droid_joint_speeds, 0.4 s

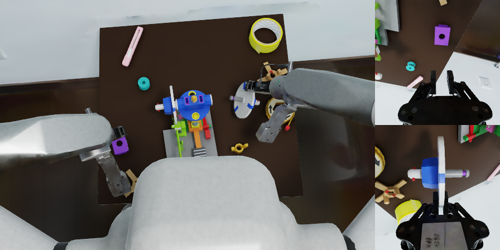R joints 78 46 -122 -88 -43 -10 15, 450 -158 127, 33 37 -87, 5 91 41, 6. L joints -90 56 127 -125 34 9 -57, 307 200 193, 24 -1 -97, -32 94 -9, 17. Camera 10 23 1291, 28 -1 -96, -3 -100 0

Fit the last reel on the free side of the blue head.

[0.35, -0.29, -0.02, -0.46, 0.01, 0.10, 1.01, 1.00, 0.00, 0.00, 0.00, 0.00, 0.00, 0.00, 0.00, 0.74]
